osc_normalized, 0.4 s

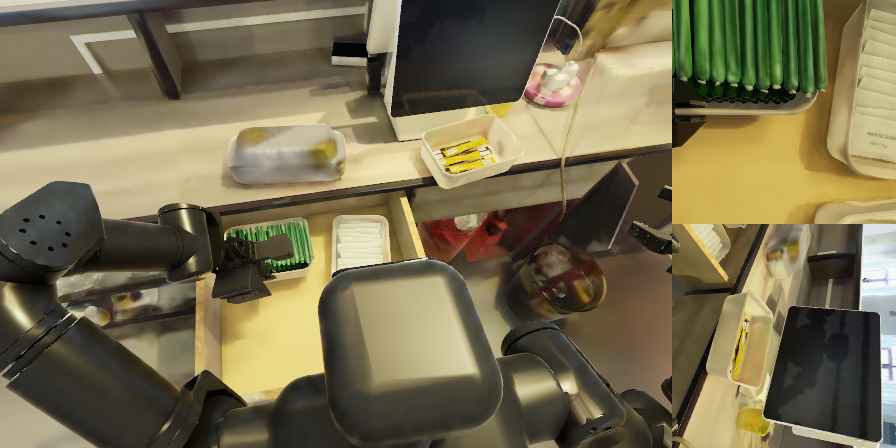R 260 -529 201, 83 48 -29, 50 -86 2, 105. L 365 174 -94, 11 -34 -94, -99 0 -12, 4. Camera 5 69 745, 49 -9 -87, -17 -98 0

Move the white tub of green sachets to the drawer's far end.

[0.000, 0.000, 0.000, 0.000, 0.000, 0.000, -1.00, 0.105, 0.044, -0.014, 0.000, 0.001, 0.002, 1.00]
